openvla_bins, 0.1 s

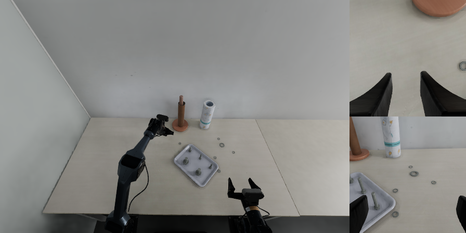R 335 331 743, 1 -57 82, 100 3 1, 100. L -78 112 1018, 11 30 95, 95 23 -19, 32. Camera 952, 0 -66 -75

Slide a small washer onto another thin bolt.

128 128 128 128 128 128 255 110 132 138 129 123 123 83
